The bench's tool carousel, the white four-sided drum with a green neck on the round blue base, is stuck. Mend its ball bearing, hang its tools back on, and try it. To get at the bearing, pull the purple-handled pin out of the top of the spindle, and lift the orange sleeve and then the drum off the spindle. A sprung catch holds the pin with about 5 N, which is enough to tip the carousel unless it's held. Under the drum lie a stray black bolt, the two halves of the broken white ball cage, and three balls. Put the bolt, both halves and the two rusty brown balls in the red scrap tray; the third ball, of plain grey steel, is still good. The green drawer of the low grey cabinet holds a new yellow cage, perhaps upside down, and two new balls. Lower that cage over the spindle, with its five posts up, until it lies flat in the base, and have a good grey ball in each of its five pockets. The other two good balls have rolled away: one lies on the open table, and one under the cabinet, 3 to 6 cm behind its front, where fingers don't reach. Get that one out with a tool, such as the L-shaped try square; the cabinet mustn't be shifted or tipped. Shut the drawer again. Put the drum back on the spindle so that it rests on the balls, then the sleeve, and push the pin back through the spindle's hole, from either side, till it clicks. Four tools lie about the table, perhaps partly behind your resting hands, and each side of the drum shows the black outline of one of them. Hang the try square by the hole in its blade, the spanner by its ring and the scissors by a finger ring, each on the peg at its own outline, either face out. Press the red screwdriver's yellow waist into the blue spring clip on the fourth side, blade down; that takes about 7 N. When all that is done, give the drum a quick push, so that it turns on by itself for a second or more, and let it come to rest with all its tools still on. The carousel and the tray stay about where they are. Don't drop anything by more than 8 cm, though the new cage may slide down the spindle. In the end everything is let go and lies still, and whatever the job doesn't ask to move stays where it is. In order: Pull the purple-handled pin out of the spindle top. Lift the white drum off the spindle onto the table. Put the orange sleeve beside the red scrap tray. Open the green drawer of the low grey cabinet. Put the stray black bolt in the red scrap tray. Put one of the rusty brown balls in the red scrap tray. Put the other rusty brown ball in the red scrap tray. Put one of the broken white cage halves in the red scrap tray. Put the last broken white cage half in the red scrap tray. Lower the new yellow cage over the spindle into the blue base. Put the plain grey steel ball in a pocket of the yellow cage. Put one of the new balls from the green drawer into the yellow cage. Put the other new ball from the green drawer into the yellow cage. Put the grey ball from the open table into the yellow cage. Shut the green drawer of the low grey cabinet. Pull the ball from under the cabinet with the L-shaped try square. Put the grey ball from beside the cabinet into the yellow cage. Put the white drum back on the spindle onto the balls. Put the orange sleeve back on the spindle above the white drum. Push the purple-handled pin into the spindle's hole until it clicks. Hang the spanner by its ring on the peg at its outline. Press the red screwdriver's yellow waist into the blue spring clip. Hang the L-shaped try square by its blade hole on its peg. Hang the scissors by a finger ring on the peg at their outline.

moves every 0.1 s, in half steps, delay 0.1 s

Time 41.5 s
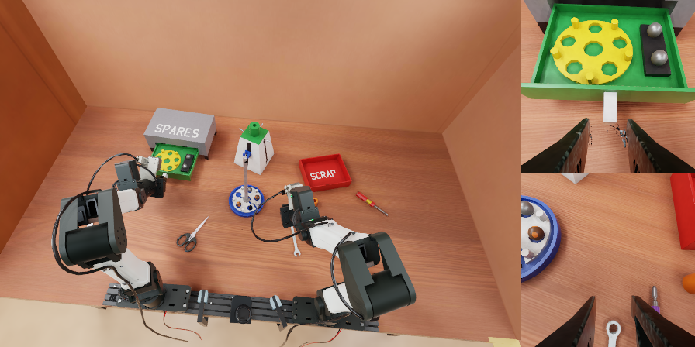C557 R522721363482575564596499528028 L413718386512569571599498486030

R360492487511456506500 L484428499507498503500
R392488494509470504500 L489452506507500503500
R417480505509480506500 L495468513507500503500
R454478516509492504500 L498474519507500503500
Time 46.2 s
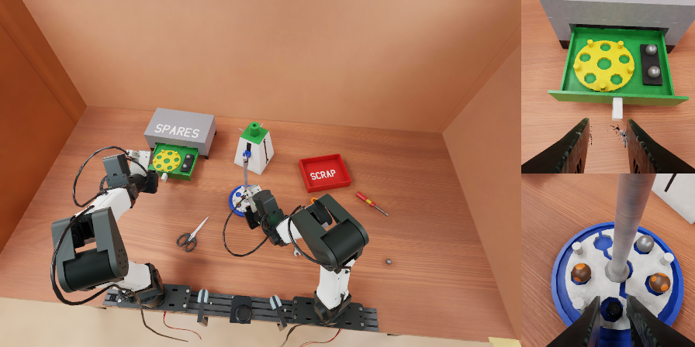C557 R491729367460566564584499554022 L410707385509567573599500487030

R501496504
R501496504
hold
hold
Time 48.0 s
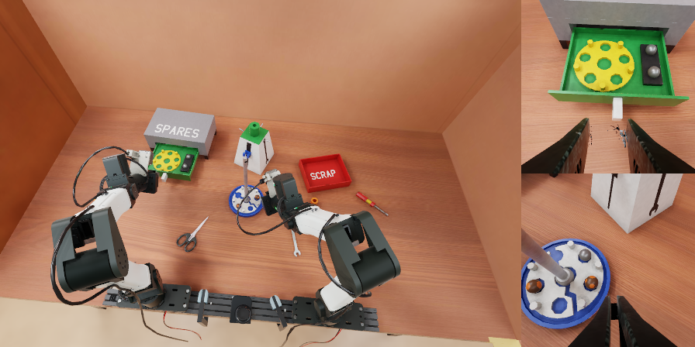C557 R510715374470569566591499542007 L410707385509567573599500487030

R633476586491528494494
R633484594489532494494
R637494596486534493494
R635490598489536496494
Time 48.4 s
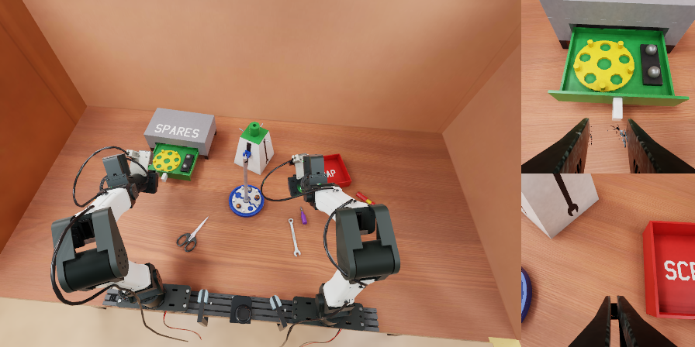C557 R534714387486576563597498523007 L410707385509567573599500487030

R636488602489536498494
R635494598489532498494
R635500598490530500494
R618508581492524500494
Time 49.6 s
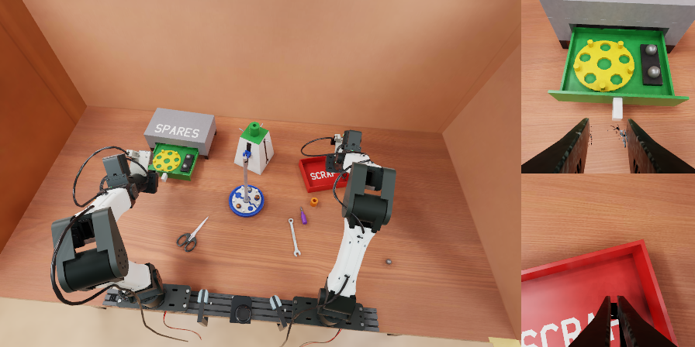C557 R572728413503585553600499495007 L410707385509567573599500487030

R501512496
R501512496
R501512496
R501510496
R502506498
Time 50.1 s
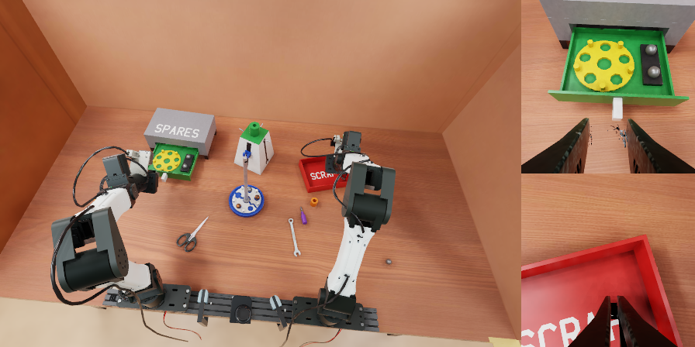C557 R571729412503585552600499495007 L410707385509567573599500487030

hold
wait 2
R502500500502500500514
R502500500502500500514
R502500500500500500511
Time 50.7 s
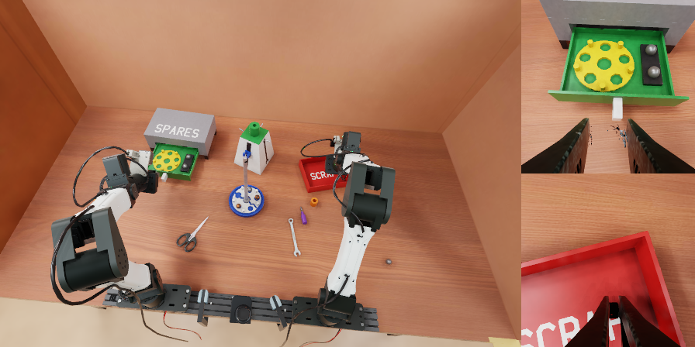C557 R571730412503586552600499495014 L410707385509567573599500487030

hold
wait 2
R504454511508500498500
R507408523514500497500
R503384522514502497500
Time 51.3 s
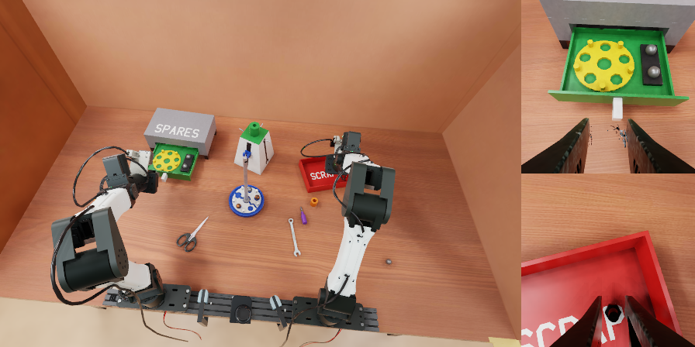C557 R571730411503586550600500495020 L410707385509567573599500487030

R500356529518502496500
R479376488512508497500
R456414446502512502500
R427444399491522506500
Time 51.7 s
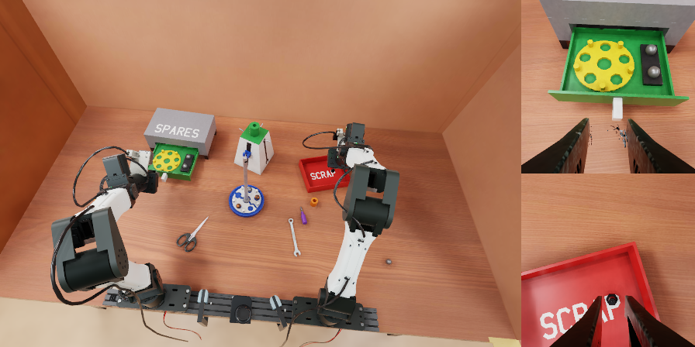C557 R571718410504586551600500493020 L410707385509567573599500487030

R406462375481530508500
R403462369481540506500
R408456374486548501500
R414456375491554496505
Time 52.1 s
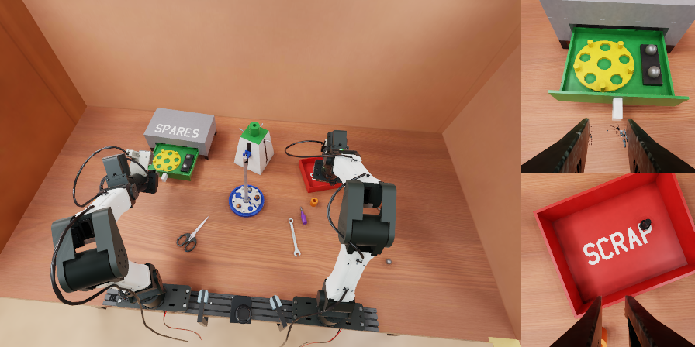C557 R552715385506594535598501479020 L410707385509567573599500487030

R418462374494560489506
R416466377501562484505
R414468383506564478500
R401470402517564476500
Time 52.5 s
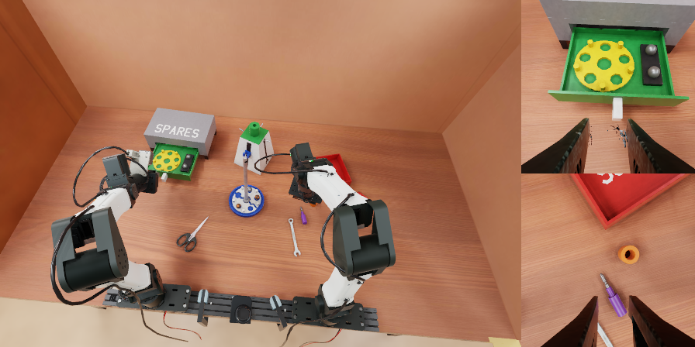C557 R537712365519596523592491462026 L410707385509567573599500487030

R390472423530564475500
R387476450540558477500
R386484473547554480500
R385492500550546483500
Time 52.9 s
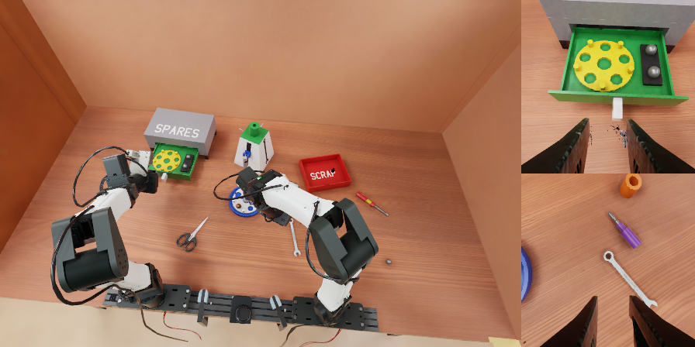C557 R517711349538590521580479444027 L410707385509567573599500487030

R382496521552540485500
R374504551557532488500
R366508570559526489500
R385502584555518490500
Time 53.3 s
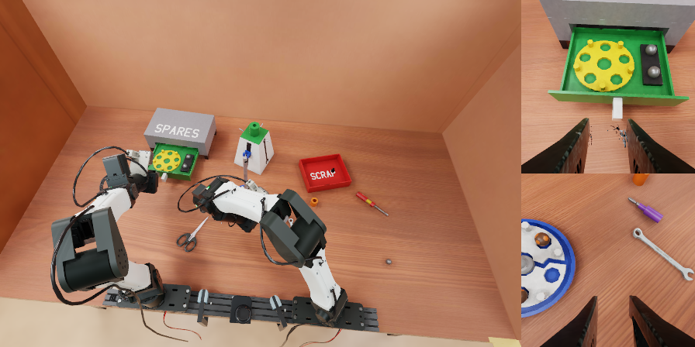C557 R496714351552580529568482429027 L410707385509567573599500487030

R409492589550512493500
R450484590542508495500
R476484591534504497500
R497504562523500495500
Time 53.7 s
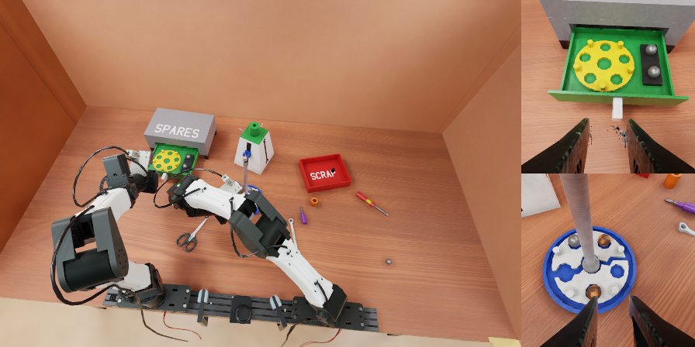C557 R481717363558571541563494422027 L410707385509567573599500487030

R508522537515500493500
R504518518509498494500
R505510505505498493500
R505502503505498493500
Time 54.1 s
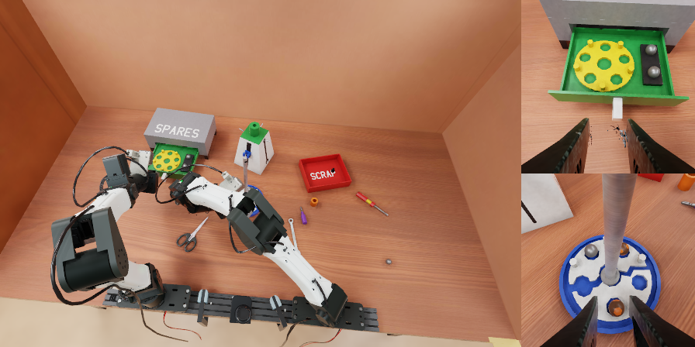C557 R481720369558568544561498421027 L410707385509567573599500487030

R505500503505498493500
R503500505505498495500
R503500505505498495500
R503498503503498495500
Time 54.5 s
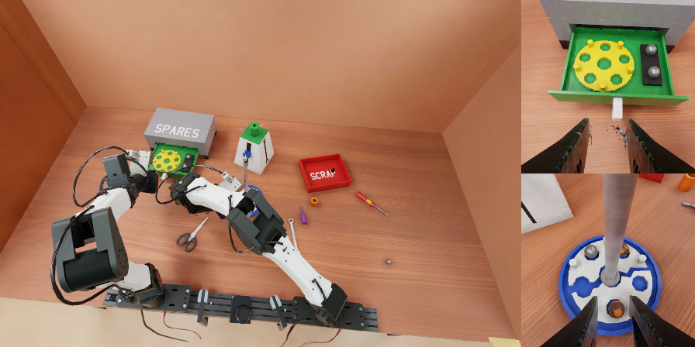C557 R481720369559567545562498421027 L410707385509567573599500487030

hold
hold
hold
hold
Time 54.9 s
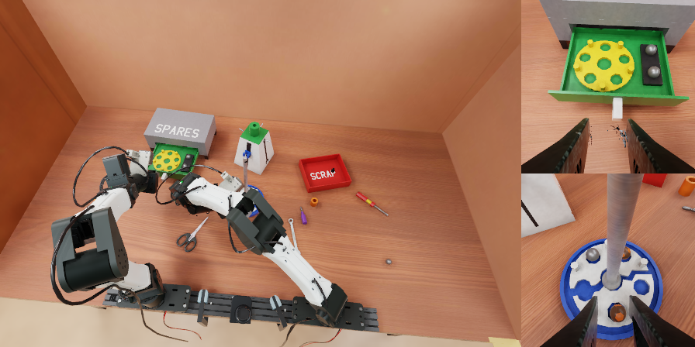C557 R482720370560566546562498422027 L410707385509567573599500487030

hold
R498518492
R497532486500500502500
R501542487
R502542489
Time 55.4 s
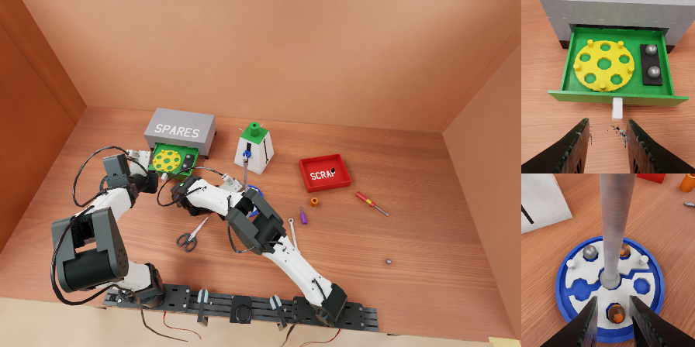C557 R482723369560566546562499421027 L410707385509567573599500487030

R501532494
R502524498
R500512498
R500504498
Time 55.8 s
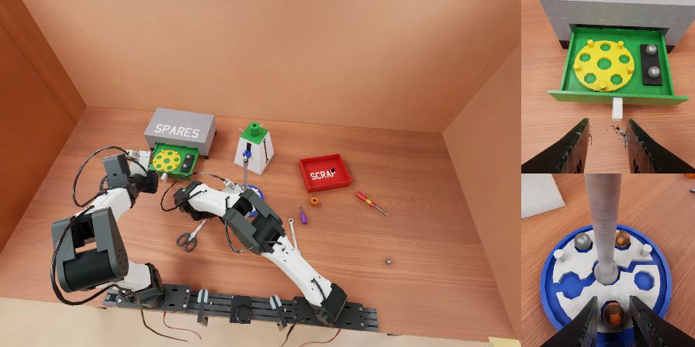C557 R483729369560566546562499421027 L410707385509567573599500487030

hold
hold
R498500498498500498482
R498500498498500498482
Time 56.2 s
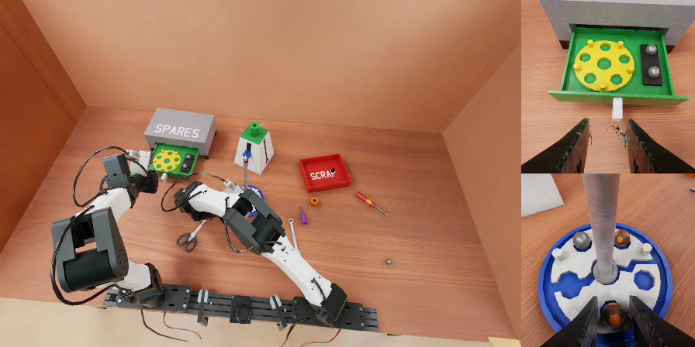C557 R483729369560565546562499421022 L410707385509567573599500487030

R496500501498498500491
R496500501498500500492
R496500499498500500492
R496500501498500500492
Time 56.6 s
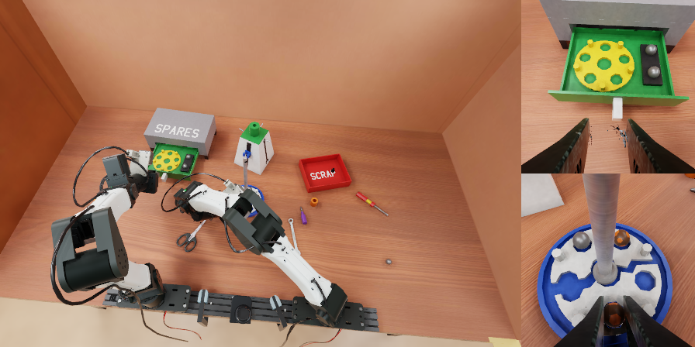C557 R483729369560565546562499421017 L410707385509567573599500487030

R487466507504500507490
R478432511507500513490
R492424500504500509490
R508424488503500505490
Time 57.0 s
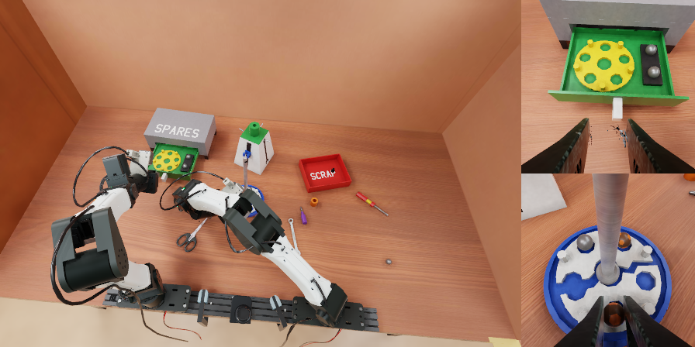C557 R483727369560566546562498421017 L410707385509567573599500487030

R534424466503498505490
R557422449504498507490
R583420427504498509490
R602418415504500509490
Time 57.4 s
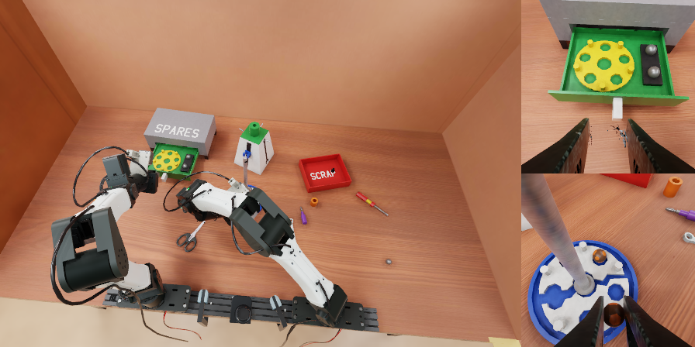C557 R490720363561566545562497421017 L410707385509567573599500487030

R614426419484498510490
R613436433465496509490
R610454460448488515490
R613470482439480521490
